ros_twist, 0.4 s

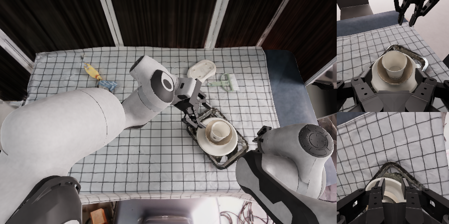R 423 -332 154, 20 -5 -98, -96 20 -21, 30. L 526 -147 175, -23 -73 -64, -96 29 1, 75. Camera 236 -17 873, 40 1 -92, 4 -100 0

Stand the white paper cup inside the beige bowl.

finished: true
